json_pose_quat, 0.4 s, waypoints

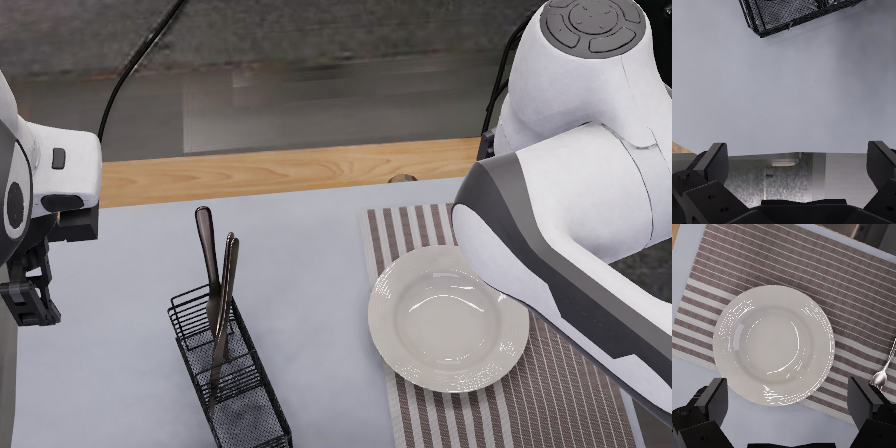R 340 -185 318, 10 -5 -99, -93 -37 -7, 72. L 332 283 315, -2 0 -100, -100 -1 2, 85. Camera -79 44 1067, 51 -5 -86, -10 -99 0
{"right": {"position": [0.340, -0.185, 0.318], "rotation": [0.006, -0.826, 0.561, -0.056], "gripper": 0.072}, "left": {"position": [0.332, 0.283, 0.315], "rotation": [0.007, 0.711, -0.703, -0.006], "gripper": 0.085}}

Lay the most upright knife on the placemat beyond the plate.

{"right": {"position": [0.353, -0.111, 0.319], "rotation": [0.017, -0.895, 0.433, -0.101], "gripper": 0.062}}
